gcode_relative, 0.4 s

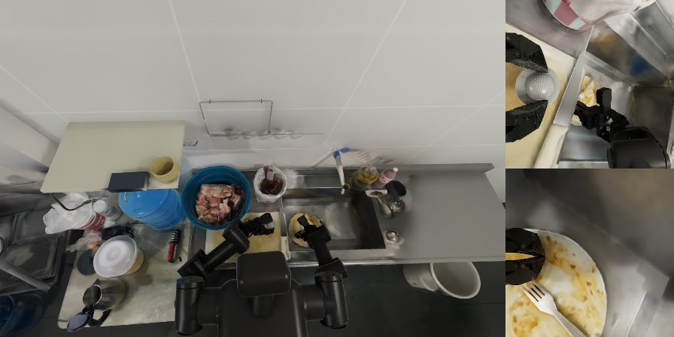R 334 -305 28, 16 28 -95, 55 -82 -15, 0. L 346 -98 327, 22 -61 -76, -94 -33 0, 44. Camera 80 26 1596, 45 -2 -89, -4 -100 0

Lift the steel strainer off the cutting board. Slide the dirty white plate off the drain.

T1 G91 G1 X-11.8 Y14.9 Z1.0 A1.7 B1.8 C0.0 S0.0
T2 G91 G1 X0.0 Y0.0 Z0.0 A0.0 B0.0 C0.0 S33.9
